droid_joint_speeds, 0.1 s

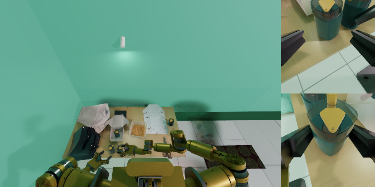R joints -42 112 -2 -29 34 16 25, 342 236 42, 30 71 -64, 93 -38 1, 62. L joints 131 72 -67 -107 43 19 -48, 292 346 62, 66 -38 -65, -50 -86 0, 80. Camera -117 34 1333, 69 -1 -72, -1 -100 0

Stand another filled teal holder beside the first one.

[0.01, -0.01, 0.00, -0.02, -0.01, 0.02, 0.02, 0.77, 0.00, 0.00, 0.00, 0.00, 0.00, 0.00, 0.00, 0.13]
